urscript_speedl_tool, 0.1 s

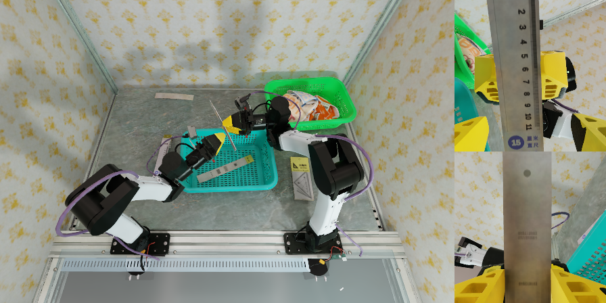R -3 620 459, -99 -3 -13, -7 93 35, 34. L -17 631 410, 76 -19 62, 6 -93 -37, 60. Camera 855, 0 87 50, 100 0 0

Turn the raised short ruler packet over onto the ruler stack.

speedl(in_tool([-0.004, 0.012, 0.001, 0.00, -0.05, 0.05]), a=5) # right
rq_move(176) # right
speedl(in_tool([-0.003, -0.002, 0.014, 0.00, -0.02, 0.01]), a=5) # left
rq_move(92) # left
